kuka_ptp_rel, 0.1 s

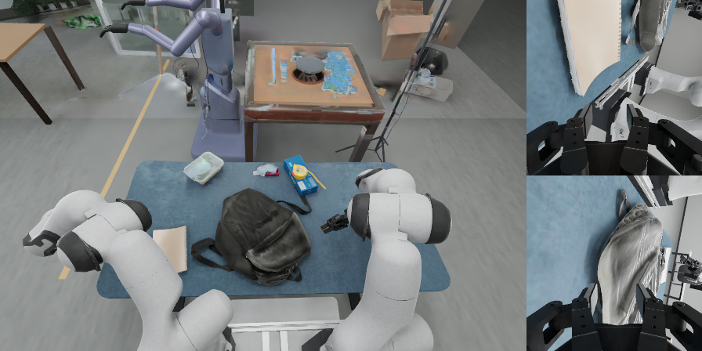R joints 10 29 -29 -124 56 95 61, 438 -214 101, -23 81 -53, -20 50 84, 43. L joints 41 48 21 -89 -23 68 29, 276 579 109, -28 -86 -42, 13 -47 87, 40. Camera -98 78 1133, 62 -1 -78, 2 -100 3

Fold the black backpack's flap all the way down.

R: PTP_REL {A1 -0.05, A2 0.06, A3 -0.01, A4 0.11, A5 -0.10, A6 -0.11, A7 -0.01}
R: GRIP(43.6)
L: GRIP(40.2)
